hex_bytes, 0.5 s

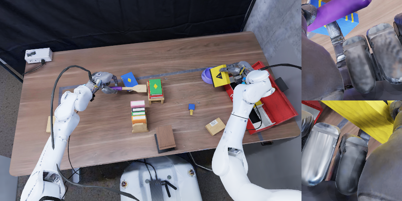R 366 863 590, -63 72 28, -75 -49 -43, 28, tips -52 -146 239, -49 -184 239, -25 -147 137, -3 -149 134, 15 -155 126. L -179 930 522, 22 98 2, -14 1 99, 14, tips -67 155 224, -70 181 226, -35 153 129, -16 156 127, 5 164 120. Camera 1038, 0 90 44, 100 0 0

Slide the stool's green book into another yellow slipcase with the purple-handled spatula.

77391FA5D5487B98C8FFF800800800800800800800800800800800800800800800800800800800800800FFF800800800800800800800800800800800800800800800
